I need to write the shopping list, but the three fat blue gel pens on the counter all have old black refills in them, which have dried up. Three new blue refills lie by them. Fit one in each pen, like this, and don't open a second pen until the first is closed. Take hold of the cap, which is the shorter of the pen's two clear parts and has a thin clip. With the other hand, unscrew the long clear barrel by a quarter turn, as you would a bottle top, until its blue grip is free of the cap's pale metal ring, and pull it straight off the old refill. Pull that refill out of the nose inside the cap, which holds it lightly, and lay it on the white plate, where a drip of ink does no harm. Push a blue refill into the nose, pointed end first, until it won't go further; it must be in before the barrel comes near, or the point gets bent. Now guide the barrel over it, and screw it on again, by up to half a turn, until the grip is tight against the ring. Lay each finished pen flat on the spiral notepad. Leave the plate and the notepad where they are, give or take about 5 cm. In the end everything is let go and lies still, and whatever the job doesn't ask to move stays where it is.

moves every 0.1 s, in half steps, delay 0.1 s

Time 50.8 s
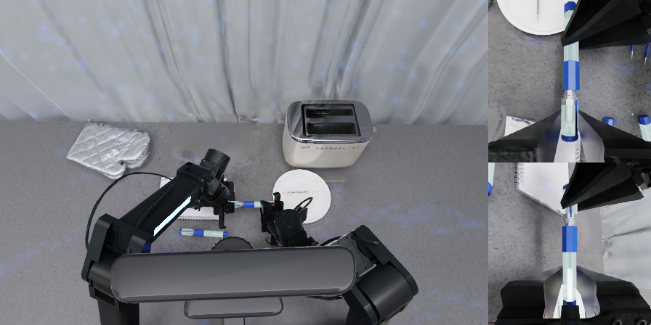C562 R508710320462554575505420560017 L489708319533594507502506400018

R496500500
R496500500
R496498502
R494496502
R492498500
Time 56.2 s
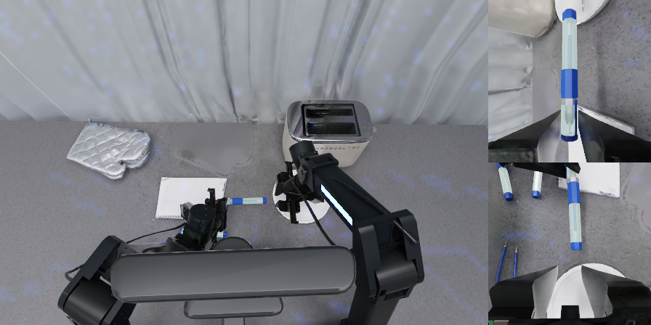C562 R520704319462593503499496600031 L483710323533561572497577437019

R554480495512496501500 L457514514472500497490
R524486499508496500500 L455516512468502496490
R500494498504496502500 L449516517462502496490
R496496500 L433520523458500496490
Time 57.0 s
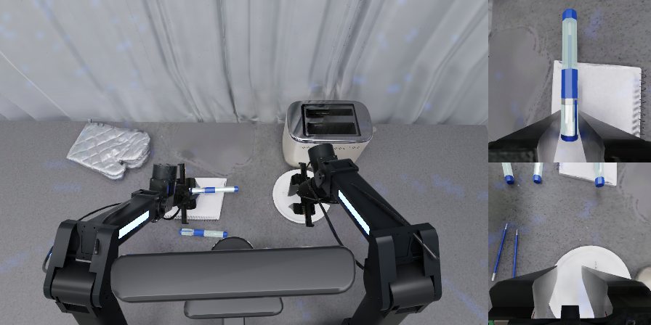C562 R528702319463592508498490600031 L458715335535585540502541409019

R498496500 L436526507450500493490
L438526507452500494490
L446524503456500494490
L464520494464502494490
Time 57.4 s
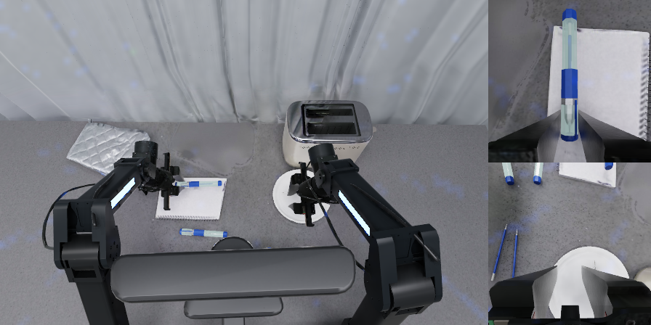C562 R528702319462592508498490599031 L447718340536591521504521402019

L481526487474502495490
L491532486482500495490
L493532490486498497490
L494526494488498497490
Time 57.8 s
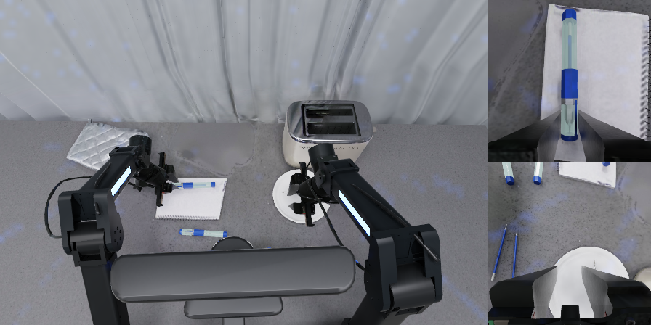C562 R528701319462592508498490599031 L442724341537592509503508400019

L496520494490500497490
L494520492490500497490
L494518492490498497490
L496518492490498497490
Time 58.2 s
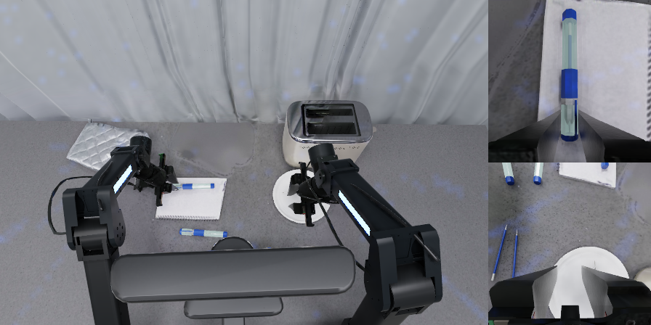C562 R528701319462592508498490599031 L441727342537593506503506400019

L496518492490498497490
L499514490492500498490
L497512488492498498490
L497510488492498500490
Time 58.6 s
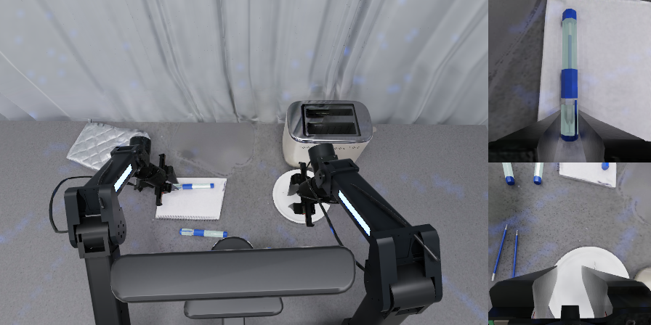C562 R528702319462592508498490599031 L441728342539592506503505400019

L497508488492498502490
L497508488494500502490
L497508488494500502490
L497508488494500502490
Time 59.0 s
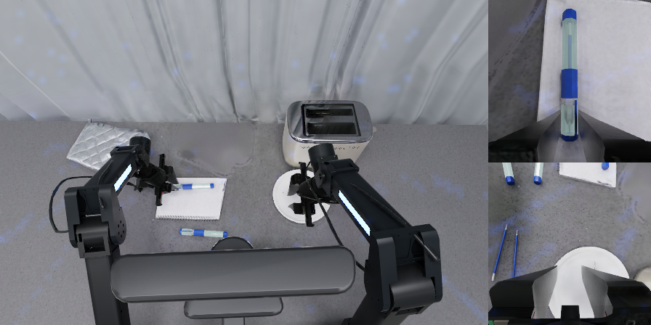C562 R528702319462592508498490599031 L441728342540592505503504400019

L497508490494500502490
L496506492
L496506492
L496506492
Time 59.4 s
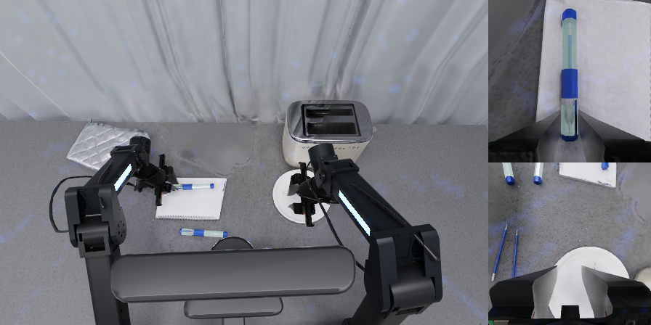C562 R528701319462592508498490599031 L441729342540592504504503400019

L496506494
L496506494
L496506494
L496504496
L498504496
L496504496
L496504498
L496504498
L498504498
L498504498
L498504498
L496502498
L496502498
L498502498
L498502498500500502514
L498502498500500502508
L500500500500498500505
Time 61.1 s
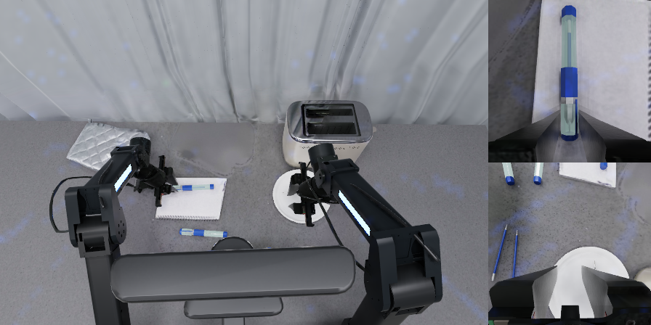C562 R528701319462592508498490599031 L440729341539592503503502400023

hold
hold
L502498502
L502498502
L504468498500500498511
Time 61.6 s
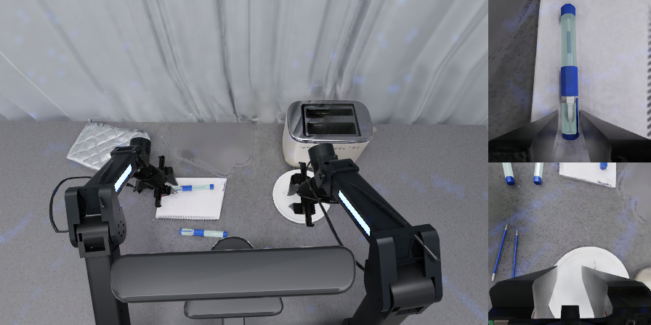C562 R528701319462592508498490599031 L440729341538592503503502400025

L506436492500500498512
L520434469502502496507
L538436464512504491500
L544450470515504489500
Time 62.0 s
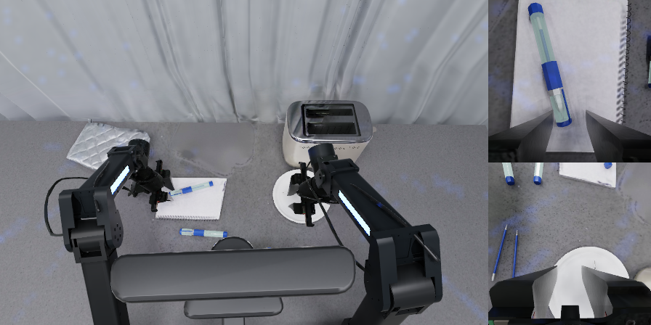C562 R528701319462592508498490599031 L439725330533594495502494400036

L545460474517504489500
L546466470517504489500
L543470472517504489500
L543470472517504489500
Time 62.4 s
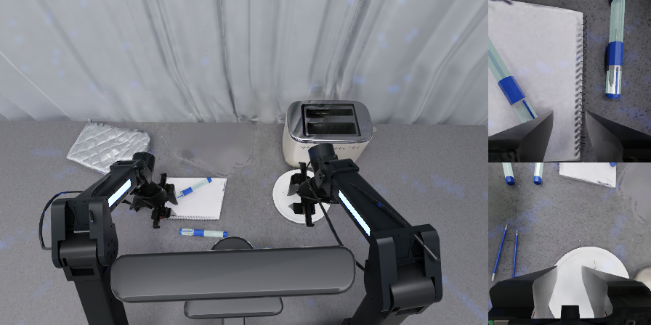C562 R528701319462592508498490599031 L443723319531595494498494400036

L543470474517504489500
L543470480515504487500
L538472498515502487500
L534482508515500487500
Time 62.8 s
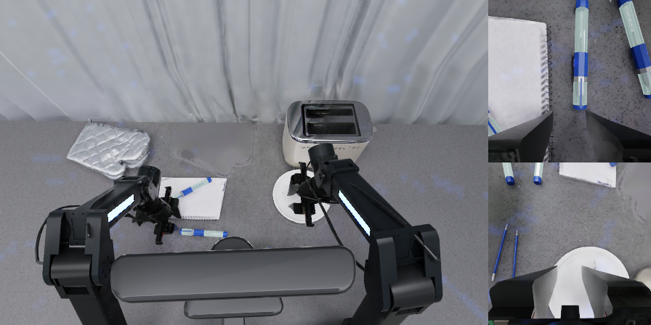C562 R528701319462592508498490599031 L447723308529595492494494400036

L531488512515500487500
L531490514515500485500
L529488518517498485500
L531484522517498485500
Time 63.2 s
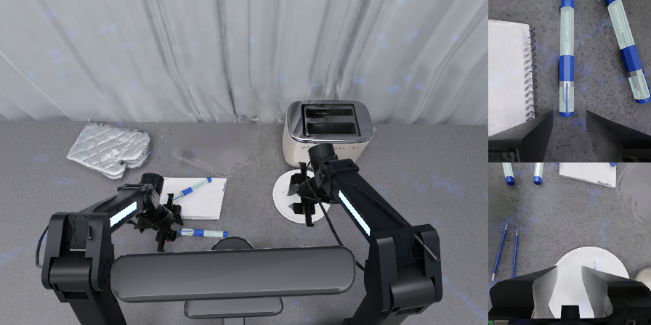C562 R528701319462592508498490599031 L448725304529595492493494400036

L531482524515500485500
L529482524515500485500
L529484520515500485500
L529484522513498485500
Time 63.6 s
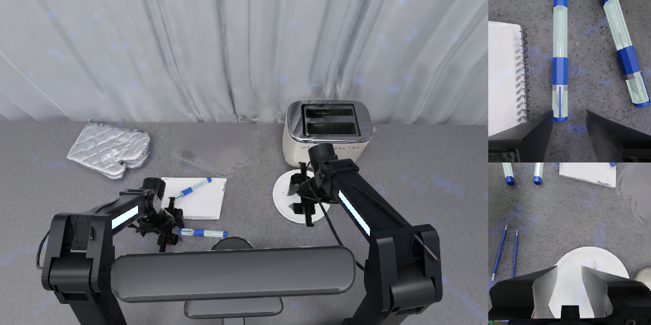C562 R528701319462592508498490599031 L449727302528596493493495400036

L529480526513498485500
L527478527513498485500
L527478529513498485500
L527476529513498485500
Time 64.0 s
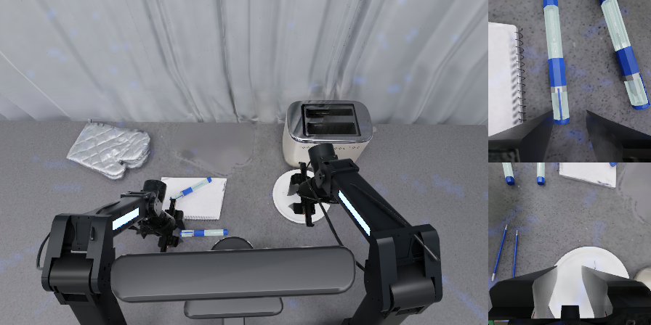C562 R528701319462592508498490599031 L449728301528596493493495400036

L527476529513498485500
L525476529513498485500
L523480523511500487500
L515486515507500490500
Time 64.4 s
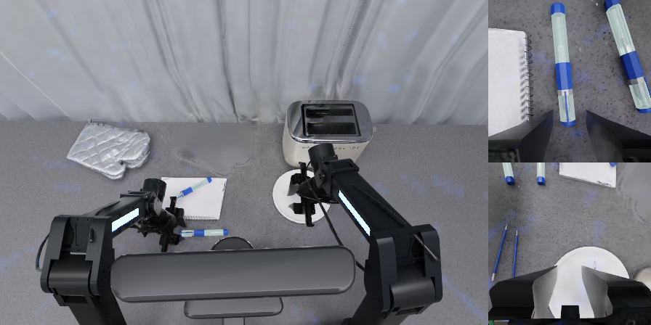C562 R528701319462592508498490599031 L451726304532595497493500400036

L510492509502500494500
L504496504
hold
hold
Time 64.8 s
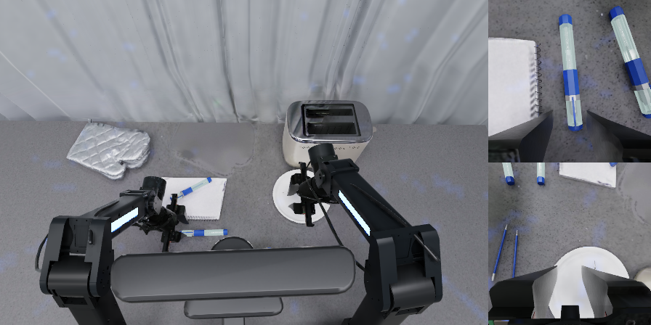C562 R528701319462592508498490599031 L452725305534594498493501400036

hold
L500508496500490500500
L500518492500482500500
L500524498500482500500
L502526504502488500500
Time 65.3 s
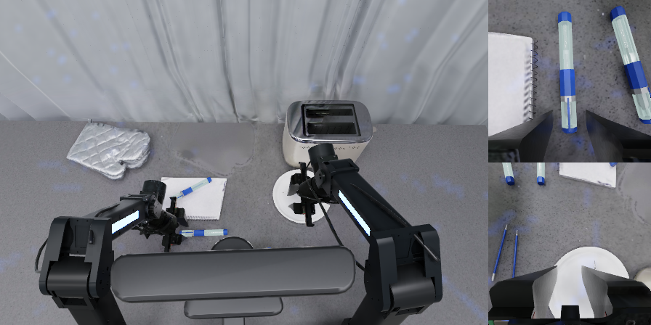C562 R528701319462592508498490599031 L452727303534594500499500400036

L502524504
L500522500
L500516500
L500512500
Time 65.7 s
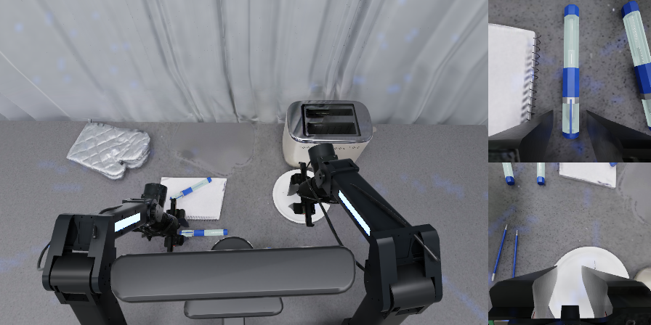C562 R528701319462592508498490599031 L452731304535594502503501400036

L500508498
L500506500
L500504498500500500464
L500504498500500500464
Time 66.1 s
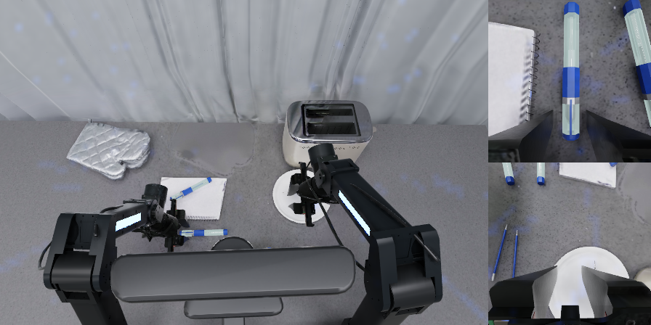C562 R528701319462592508498490599031 L452731304535594502503501400029

L500504500500500500478
L500504500500500500483
L500504500500500500483
L500502500500500500483
L506466502504500502490
L514428505508500502490
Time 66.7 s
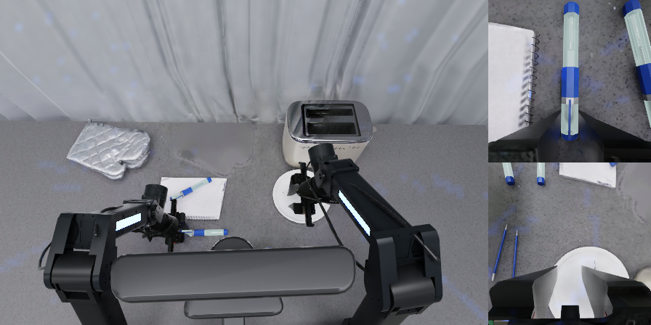C562 R528701319462592508498490599031 L453730304534594503503502400018

L535422516524502503490
L551442523534502502490
L561464527540500504490
L560468535546498504490
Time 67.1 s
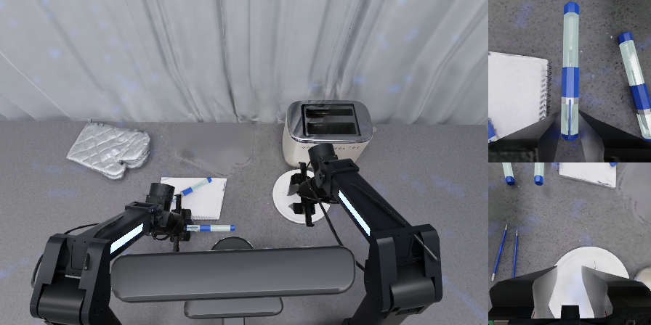C562 R528701319462592508498490599031 L461720305533593517501518402018

L560468541550498505490
L560464543550498503490
L562462545550498503490
L562462543550498503490
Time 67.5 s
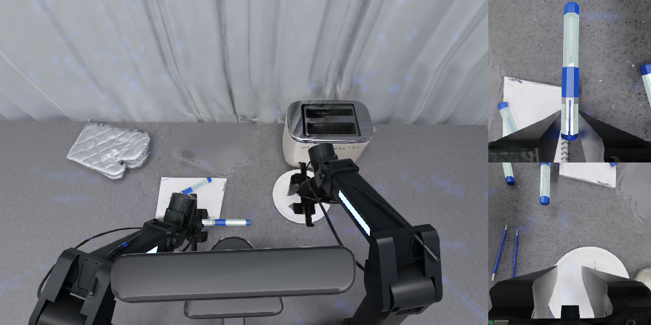C562 R528701319462592508498490599031 L473716310530586542499544410018

L538470532534498502490
L533470530530498502490
L533476528530498504490
L539476526532500502490
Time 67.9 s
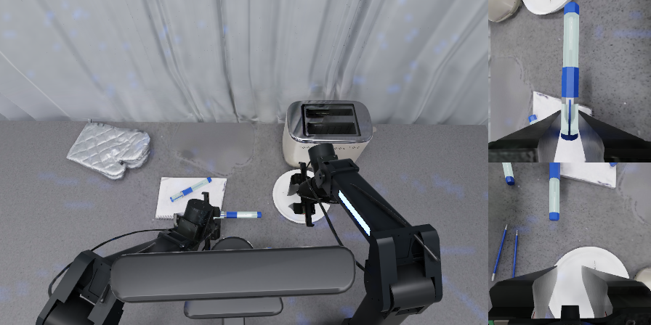C562 R528701319462592508498490599031 L481713314529577557498560420018

L523478521522498499490
L517478519520498501490
L517480517518498501490
L519482515518500501490
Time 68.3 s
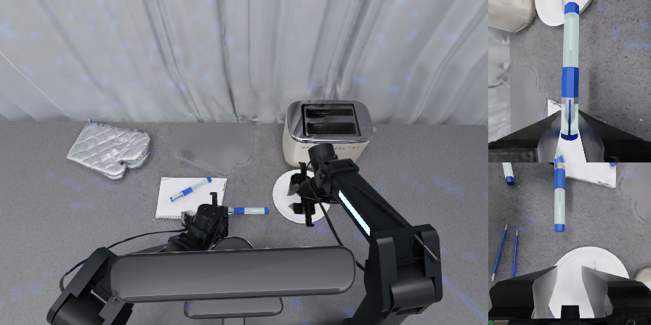C562 R528701319462592508498490599031 L485711316528570565497569427018

L517482517516500501490
L515482515516500501490
L515482515516500501490
L515480515516500501490
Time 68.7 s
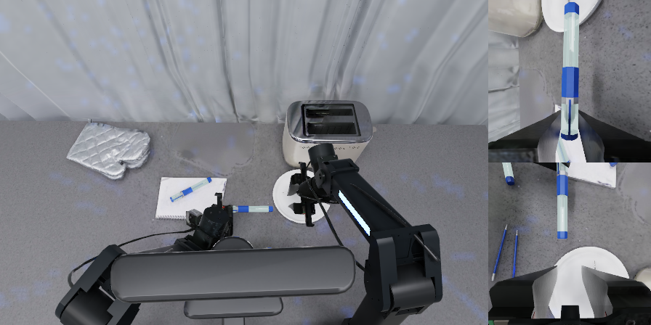C562 R528701319462592508498490599031 L488710318528566570497574432018

L511484513514500501490
L507484510510500501490
L504486508508500500490
L502488506
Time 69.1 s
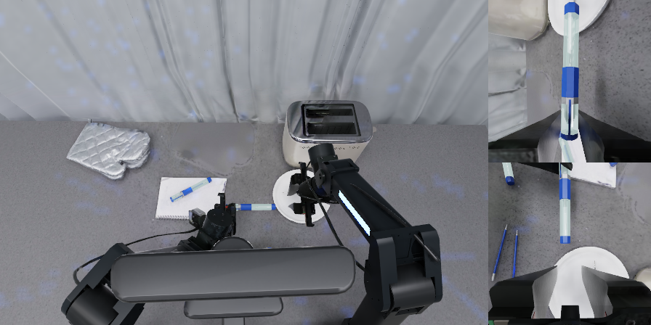C562 R528701319462592508498490599031 L489709318528563572497576435018

L502488508
L502490506
L502490506
L502490506
